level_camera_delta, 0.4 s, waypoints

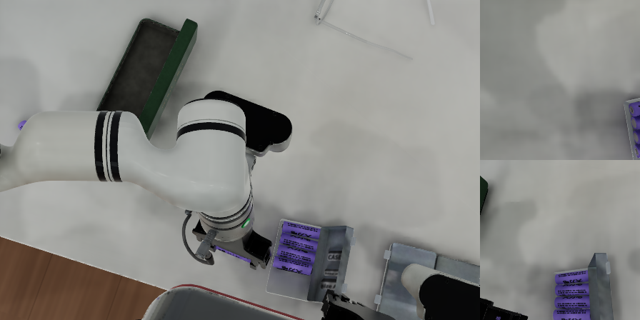R 115 959 54, -35 83 43, 87 46 -19, 9. L -7 959 115, 5 99 -15, 91 -10 -40, 49. Camera 1017, 0 97 23, 100 0 0

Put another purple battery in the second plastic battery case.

R500500500500500500494 L535500487498482500490
